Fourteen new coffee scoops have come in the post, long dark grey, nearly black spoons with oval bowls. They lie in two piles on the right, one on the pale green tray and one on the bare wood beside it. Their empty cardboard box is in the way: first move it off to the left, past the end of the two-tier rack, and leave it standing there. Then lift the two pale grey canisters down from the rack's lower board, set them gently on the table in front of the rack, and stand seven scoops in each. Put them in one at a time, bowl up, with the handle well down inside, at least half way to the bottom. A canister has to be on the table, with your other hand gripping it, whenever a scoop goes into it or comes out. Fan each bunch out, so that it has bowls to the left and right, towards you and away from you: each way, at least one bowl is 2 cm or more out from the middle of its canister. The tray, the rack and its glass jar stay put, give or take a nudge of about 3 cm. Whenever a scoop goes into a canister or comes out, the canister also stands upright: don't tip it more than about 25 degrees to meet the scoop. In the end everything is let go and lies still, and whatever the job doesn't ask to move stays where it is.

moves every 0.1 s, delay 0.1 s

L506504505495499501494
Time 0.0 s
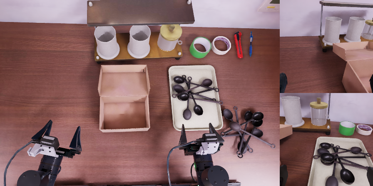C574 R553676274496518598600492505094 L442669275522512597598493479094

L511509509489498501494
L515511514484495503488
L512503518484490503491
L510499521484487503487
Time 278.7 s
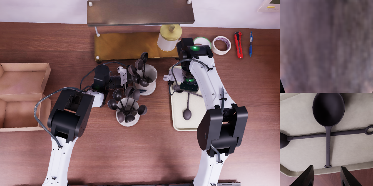C574 R561700316531594490527501596033 L512705326599506508508501400084

hold
hold
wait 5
R499514498
R499524497
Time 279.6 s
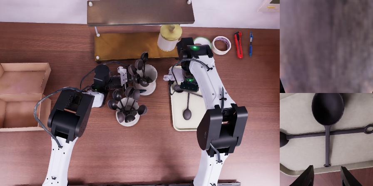C574 R561700316532594490527501596033 L512705326599506508508501400084

R500532494
R500528491
R501524492
R500521493
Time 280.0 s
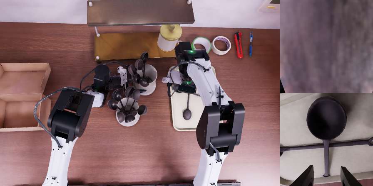C574 R560708316532594491527500596033 L512705326599506508508501400084

R500519494
R500518493
R501516493
R501515494
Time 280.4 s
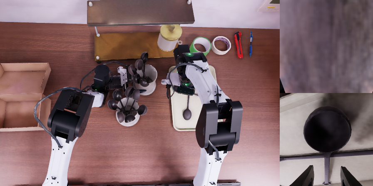C574 R560712316532594491527500596033 L512705326599506508508501400084

R501513494
R501512495
R501512496
R501510496
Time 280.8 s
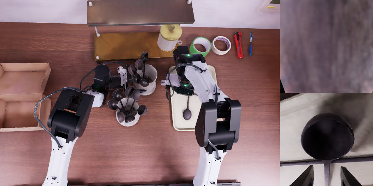C574 R560714316532594491527500596033 L512705326599506508508501400084

R501508496
R501506497
R501505497
R501505497
R501505497
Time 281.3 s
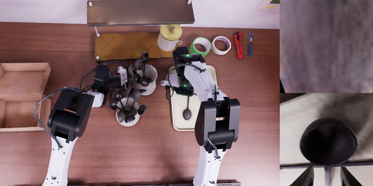C574 R560715316532594490527501596033 L512705326599506508508501400084

R501504496
R501504496
R501502497
hold
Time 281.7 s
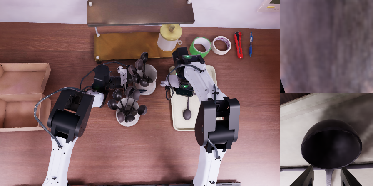C574 R560716316532594490527501596033 L512705326599506508508501400084

hold
hold
hold
R501499500500501500467
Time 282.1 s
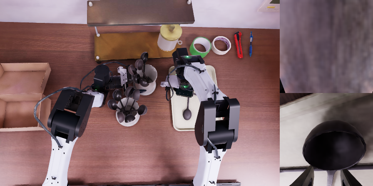C574 R560717315532594489527502596033 L512705326599506508508501400084

R500499501500501500467
R500499501501500500489
R500500502501500500489
R500499501500500500489
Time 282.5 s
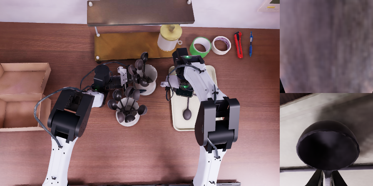C574 R560717315532594489527502596012 L512705326599506508508501400084

R500496502
R500492503
R499486505
R499480506
R499473506
R499466506
